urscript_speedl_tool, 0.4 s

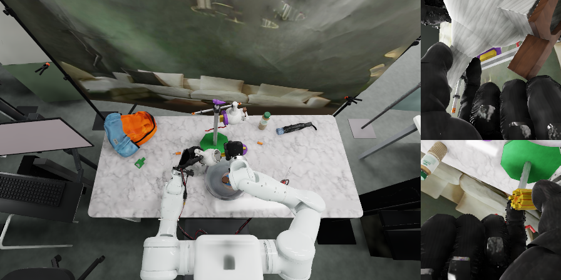R 93 1031 416, -20 98 7, -14 4 -99, 18, tips -20 -150 180, -14 -165 171, -14 -128 91, -2 -131 77, 6 -133 70. L -45 1041 419, 89 -45 -3, 2 -3 100, 21, tips -30 148 195, -13 165 189, -29 126 96, -17 127 82, -2 122 75. Camera 1313, 0 90 43, 100 0 0

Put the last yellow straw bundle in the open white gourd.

speedl(in_tool([-0.001, 0.002, 0.005, 0.00, 0.00, 0.00]), a=5) # right
rq_move(255) # right
set_thumb([0.000, 0.000, 0.000]) # right
set_index([0.000, 0.000, 0.000]) # right
set_middle([0.000, 0.000, 0.000]) # right
set_ring([0.000, 0.000, 0.000]) # right
set_little([0.000, 0.000, 0.000]) # right
speedl(in_tool([0.000, -0.002, 0.001, 0.00, 0.00, 0.00]), a=5) # left
rq_move(255) # left
set_thumb([0.000, 0.000, 0.000]) # left
set_index([0.000, 0.000, 0.000]) # left
set_middle([0.000, 0.000, 0.000]) # left
set_ring([0.000, 0.000, 0.000]) # left
set_little([0.000, 0.000, 0.000]) # left
